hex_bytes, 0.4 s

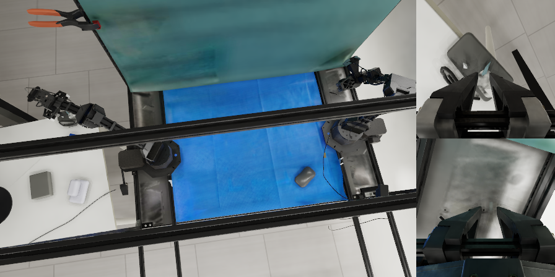R 727 1382 694, -20 92 33, 88 2 48, 18. L -750 1371 524, 1 100 0, 42 0 91, 16. Camera 1396, 0 96 27, 100 0 0

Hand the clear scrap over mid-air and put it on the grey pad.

7E87FE83B800800800AE77FC7FE800800800800B6E
